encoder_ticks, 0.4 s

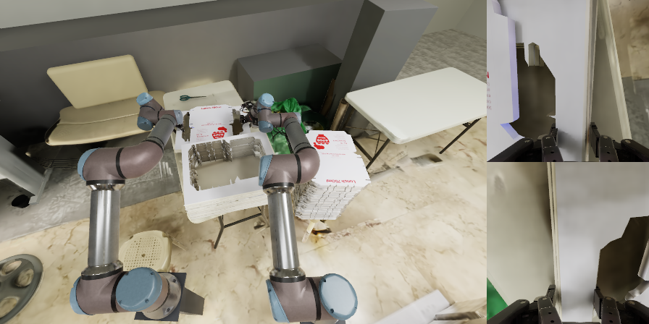R joints 94 -21 34 -126 -69 6, 947 -1 48, 34 38 -86, -13 93 36, 49. L joints 95 -30 46 -116 -109 -7, 883 425 49, 20 -32 -93, -14 93 -35, 43. Camera -74 -39 958, 62 4 -79, 3 -100 -2
3121,1808,2434,618,1260,2114,49,3128,1706,2573,724,803,1973,43

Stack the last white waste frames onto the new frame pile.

3121,1802,2435,614,1263,2114,9,3127,1701,2571,723,800,1974,2
